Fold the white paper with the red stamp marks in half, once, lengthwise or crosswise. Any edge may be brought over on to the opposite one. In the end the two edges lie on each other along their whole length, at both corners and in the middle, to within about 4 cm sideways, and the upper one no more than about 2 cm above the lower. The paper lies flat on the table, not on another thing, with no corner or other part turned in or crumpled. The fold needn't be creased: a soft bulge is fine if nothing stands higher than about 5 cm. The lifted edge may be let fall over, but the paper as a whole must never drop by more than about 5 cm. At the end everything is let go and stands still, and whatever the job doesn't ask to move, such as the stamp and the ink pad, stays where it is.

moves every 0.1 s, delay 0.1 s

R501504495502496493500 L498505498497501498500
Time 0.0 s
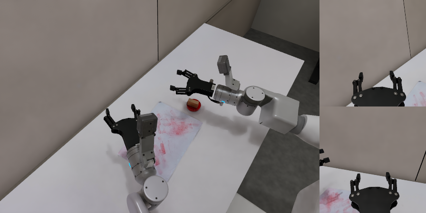C552 R514634384406497535535497594073e648644325 L471627347461494592589524539073e536640215

R502507489504492487500 L496511497494503497500
R503506486505490485500 L493513495493503497500
R502507483506490485500 L491515493493503497500
R502508482506490485500 L491518493493503497500
R503510481505490485500 L490519493493502496500
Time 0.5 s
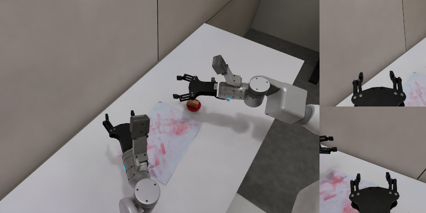C552 R516639378404519522519484597073e653640333 L469634345466506594592522532073e533638213

R503510481505490486500 L490521493493502496500
R503511479505490485500 L490522492493503497500
R503513479506490485500 L490523492492503497500
R503512478506490486500 L490524493492503496500
R504514478505490485500 L491524493493503496500
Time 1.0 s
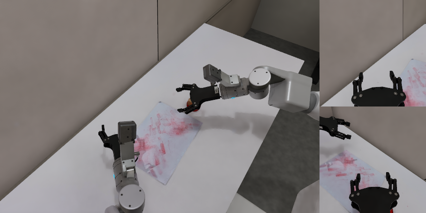C552 R518647368411544508495474596073e654634344 L465646342472521594595519524073e529635212

R504514478505489485500 L491525493493502496500
R503513480505490485500 L492525494492503496500
R503514480505490485500 L493524494492503496500
R503514479506489485464 L492522494493503497500
R504515481506490485464 L494521495493503496500
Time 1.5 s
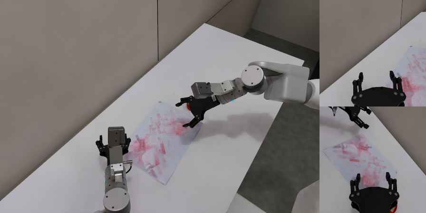C552 R520655356426568497470471591067e648627355 L461659339479535592598515516073e525632213

R503515482505490485476 L494519495493503496500
R503515483505490484494 L494517496493503497500
R503514485506490485500 L494516496492503497500
R502514485506490485500 L495514497492503496500
R503514487506490484500 L497506498496501498500
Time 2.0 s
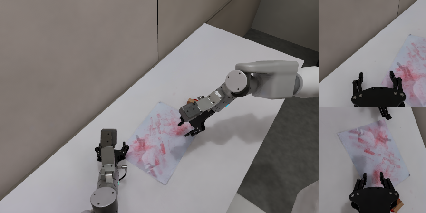C552 R523663347450586493446475581037e635618365 L459668337488548587599509509073e520630216

R502513487506490485500 L498501500
R501512490506491485500
R502511491505492486500
R500506497504494491500
R501505498503495492500
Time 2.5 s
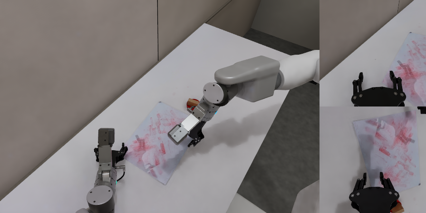C552 R524670340476597494428486568037e617606370 L459669336489550586599509508073e519629217

R501506497503495491500
R500505496503494492500e475474502
R500504498503496494500e481475502
R501503502505495493500
R502505498504494490500
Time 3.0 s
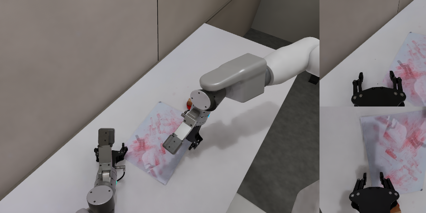C552 R525672338489599497421494561037e607597370 L459669336488550586599509508073e519629217

R500505498504493490500
R499503501502496495500e483483496
R499501502e494489499
R500499504
hold
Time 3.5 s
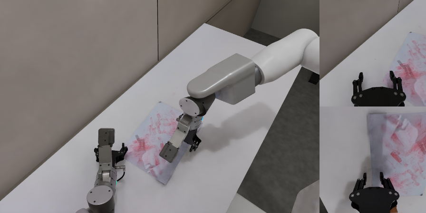C552 R525674337500600499417500556037e599591368 L459669336488550586599509508073e519629217

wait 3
R500503500501500499500 L500502498
R499506500 L500505496
R498504500 L499505497
R499505500e495491499 L499505497
R499506500e495490499 L499505497
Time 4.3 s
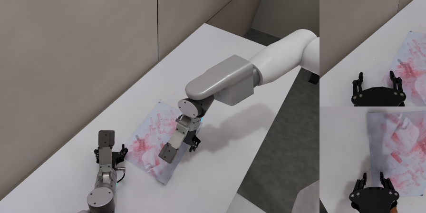C552 R525675337501600500417501556037e598590368 L458670336488550586599509508073e519629217

R500505503 L500507496
R500507501 L500508497
R500508499 L501509499
R500507499 L501507500
R500507499e496496499 L501507500
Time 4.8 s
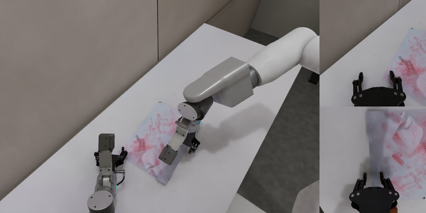C552 R525679337501600500417500556037e597589367 L458674335488550586599509508073e520629217

R499508500e496495498 L500507500
R499506502 L501507500
R499506501 L501507500
R500500500 L500500500
R500500500 L500500500
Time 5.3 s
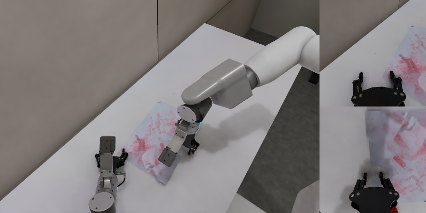C552 R525680337500600500417500556036e596588367 L458677334488550586599509508073e520630218

hold
hold
R500501500500500500464 L500501500
R500502500500500500464 L500502500
R501503499500500500478 L500503500
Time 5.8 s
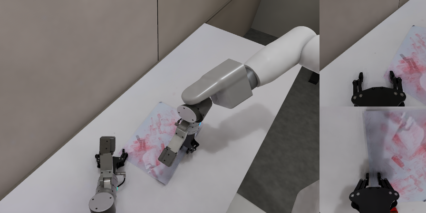C552 R525681337500600501417500556016e596588367 L458677334488550586599509509073e520630218

R500502500500500500492 L501503501
R500501500500500500492 L501504501
R500502500500500500492 L501505501
R499494500 L501505500
R498487501e497486501 L501506499
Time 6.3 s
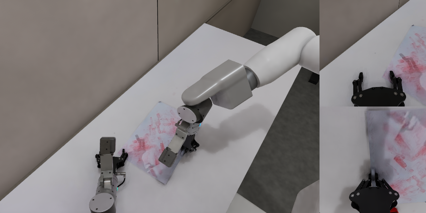C552 R525681337501600500417500556009e596588367 L458678335488549587599509508073e520630219

R497488501e497486501 L501506499
R496489503 L501506498
R497490501 L501506498
R497490501 L501506498
R498491500 L501506498
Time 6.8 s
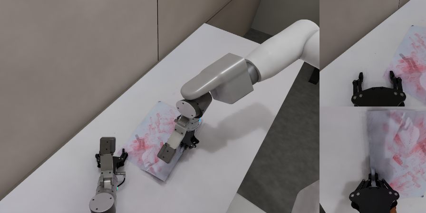C552 R524676338501600501417500556009e595583367 L458678335488548587599509508073e520630219

R498492500 L501506498
R497492501 L501506498
R497492501e497487499 L501506498
R497494500e497488499 L502506498
R498497503 L502506498
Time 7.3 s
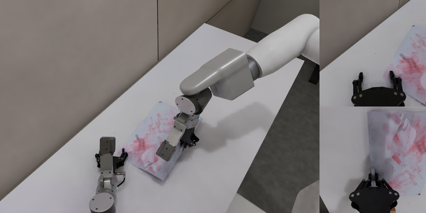C552 R524672338501600500417501556009e594580367 L458678335488548587599509508073e520630219

L502506498
L502506498
L502506498
L502506498
L502506498
L502506498
L502506498
R493486504500500500509 L502506498
R487474508499499500500 L502506498
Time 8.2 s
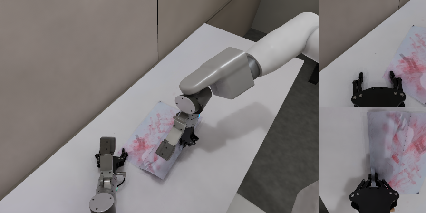C552 R523671338501600500417501556009e594578367 L458678335488548587599509508073e520630219

R487478508 L502506498
R485482510 L502506498
R480480512 L502506498
R480480514e489478490 L502506498
R478486516e486482487 L502506498
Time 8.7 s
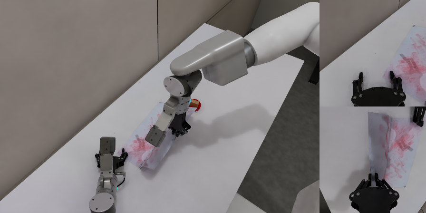C552 R514659343501600498416502555009e589571363 L458678335488548587599509508073e520630219

R473489521 L502506498
R477491518 L502506498
R476496518 L502506498
R472500520 L502506498
R478502516 L502506498
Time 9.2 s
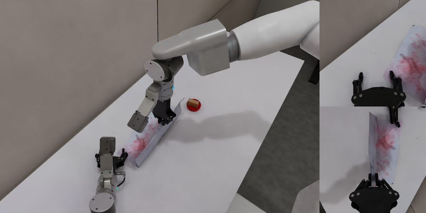C552 R503656351500600499416501554009e582568357 L458678335488548587599509508073e520630219

R479507516502501502500e483507481 L502506498
R476513518502501503500e481514477 L501506498
R481517516504501504500 L496497488
R488518511504501504500 L491490481
R495512504502500502500 L490489484
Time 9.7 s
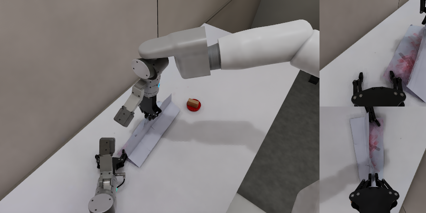C552 R491660359495600503417494555009e575573348 L457677333489549586599509508073e520630218

R498509502 L490491486
R499508501501500501500 L492493486
R500508500 L490493486
R501506500 L493494489
R500505501 L494495491
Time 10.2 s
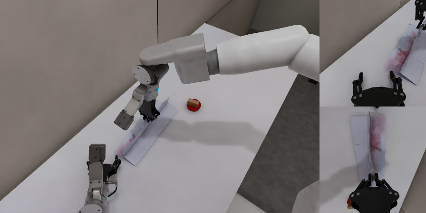C552 R490664360493600504417491555009e574576348 L453674326489550586599509508073e519627214

R500504500 L495495492
R500504499 L495496493
R500504500 L495496493
R500504500 L495496493
R500504500501500501500 L495496494
